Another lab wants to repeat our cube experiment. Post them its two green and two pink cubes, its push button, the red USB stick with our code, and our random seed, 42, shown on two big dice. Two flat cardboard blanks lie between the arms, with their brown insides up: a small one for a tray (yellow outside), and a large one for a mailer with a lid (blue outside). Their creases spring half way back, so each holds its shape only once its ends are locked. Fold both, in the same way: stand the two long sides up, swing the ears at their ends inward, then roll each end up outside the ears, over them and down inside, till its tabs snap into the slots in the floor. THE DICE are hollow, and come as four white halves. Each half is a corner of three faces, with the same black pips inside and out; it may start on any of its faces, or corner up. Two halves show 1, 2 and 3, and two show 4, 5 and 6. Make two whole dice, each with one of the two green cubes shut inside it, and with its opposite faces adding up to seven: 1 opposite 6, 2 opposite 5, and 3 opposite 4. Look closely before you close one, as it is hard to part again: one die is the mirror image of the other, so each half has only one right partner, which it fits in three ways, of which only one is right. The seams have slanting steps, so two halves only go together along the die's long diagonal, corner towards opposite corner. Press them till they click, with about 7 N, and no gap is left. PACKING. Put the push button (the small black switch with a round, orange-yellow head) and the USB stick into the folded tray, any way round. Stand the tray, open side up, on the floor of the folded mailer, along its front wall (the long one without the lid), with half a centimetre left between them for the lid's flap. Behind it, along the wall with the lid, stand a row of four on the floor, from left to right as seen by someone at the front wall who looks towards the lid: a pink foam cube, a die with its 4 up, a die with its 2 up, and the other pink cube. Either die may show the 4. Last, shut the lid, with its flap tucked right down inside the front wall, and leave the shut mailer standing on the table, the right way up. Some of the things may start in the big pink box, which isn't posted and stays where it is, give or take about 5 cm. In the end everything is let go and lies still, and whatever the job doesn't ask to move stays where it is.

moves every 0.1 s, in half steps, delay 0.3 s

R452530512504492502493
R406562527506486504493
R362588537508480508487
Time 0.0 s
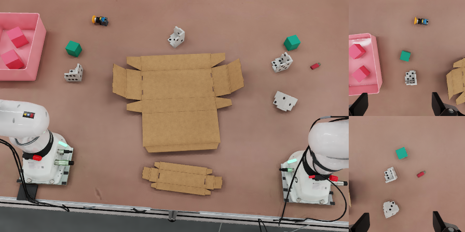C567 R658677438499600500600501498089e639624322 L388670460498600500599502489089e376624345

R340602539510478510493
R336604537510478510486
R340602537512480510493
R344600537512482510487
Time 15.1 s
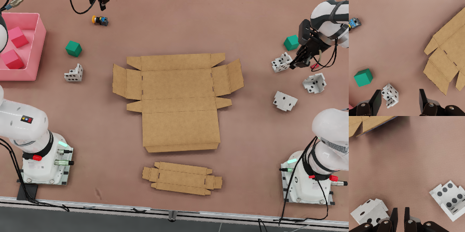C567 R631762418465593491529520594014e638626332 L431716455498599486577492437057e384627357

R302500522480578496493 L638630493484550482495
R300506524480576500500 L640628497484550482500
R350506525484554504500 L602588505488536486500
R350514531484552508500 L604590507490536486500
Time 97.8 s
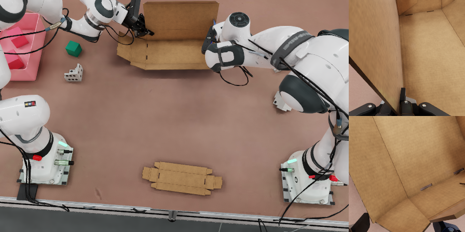C567 R557781436497598518536484592089e590644338 L480783478575566496492503400006e369672408

R488492544514500500500 L516512474496508496494
R488492544514500500500 L516512474496508496494
R488492544514500500500 L516512474496508496494
R488492544514500500500 L516512474496508496494
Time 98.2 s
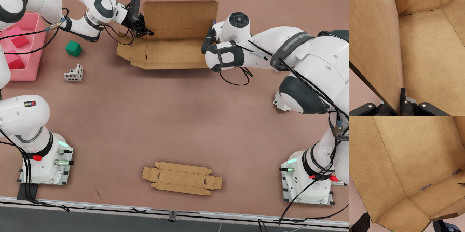C567 R557780436498598520535482592089e589644337 L480783478575566496492503400006e369672408

R490494532510500500500 L516512474496508496494
R494494522506500500500 L516512474496508496494
R498496510502500500500 L516512474496508496494
R500498498500500500500 L516512474496508496494
R502508490504498502500 L516512474496508496494
R504514486508496504500 L516512474496508496494
R506520486512494504500 L514512476498508496495
R506520488510496504500 L512510480498506496496
R504522486508494504500 L512510480498506496496
R502522488506494504500 L512510480498506496496
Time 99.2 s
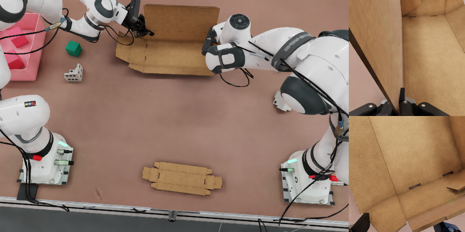C567 R557780435497598521535482592089e590643337 L480783478575565495491502400004e369672408

R502520490508494506500 L512510482498506496496
R502520490508494506500 L512510482496506496496
R504520492508494506500 L512510482496506496496
R506518494506496504500 L512510482496506496496
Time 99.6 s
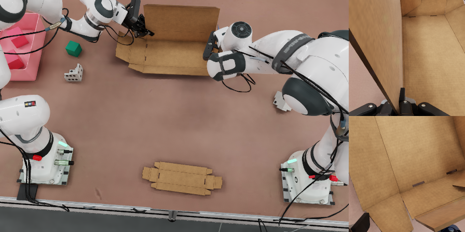C567 R558782432496597525533478592089e590643336 L480783477575565495491503400004e369672408

R504512498504498504500 L512510482496506496496
R504508502 L512510482496506498496
R502506504 L512510482496506498496
R504504506 L512510482496506498496
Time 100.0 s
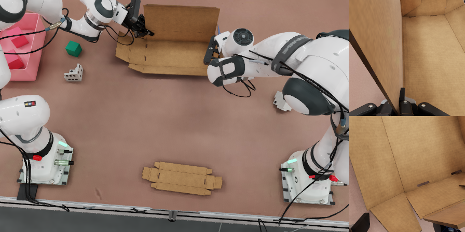C567 R558784431495596528532475592089e590643337 L480783477575565495490503400004e369672408

R504504506 L512510482496506498496
R504504506 L512510482496506498496
R502504504 L512510482496506498496
R502504502 L512510482496506498496
